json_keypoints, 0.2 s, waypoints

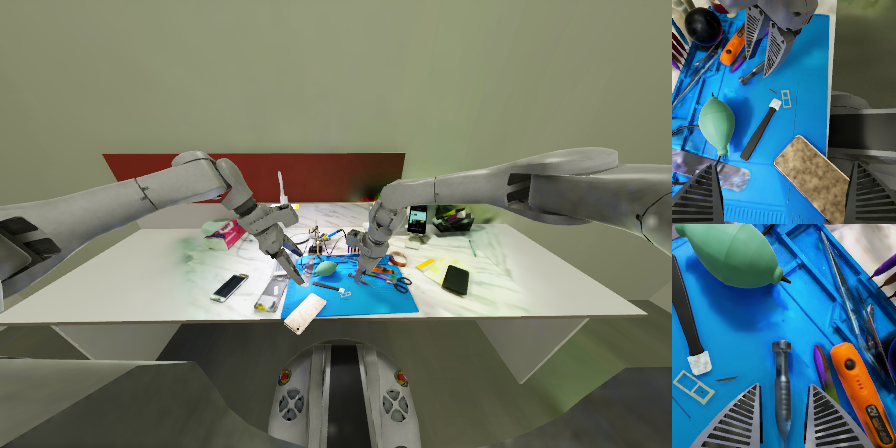R 322 -67 35, 27 12 -95, 78 -61 15, 42. L 236 144 164, 8 -46 -89, -98 -18 0, 119. Base. Camera -236 25 592, 87 1 -50, 1 -100 0
{"right": {"points": [288.7, -81.2, 150.0, 297.4, -48.2, 30.8, 345.9, -86.2, 40.1]}, "left": {"points": [225.8, 199.0, 270.2, 167.1, 131.6, 164.1, 303.9, 156.4, 163.8]}, "base": [0.0, 0.0, 0.000]}

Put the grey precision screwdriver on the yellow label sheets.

{"right": {"points": [290.1, -80.4, 147.5, 299.3, -47.6, 28.4, 347.2, -85.1, 37.7]}, "left": {"points": [225.7, 199.2, 270.2, 167.1, 131.9, 164.1, 303.9, 156.7, 163.8]}, "base": [-0.3, 0.0, 0.000]}
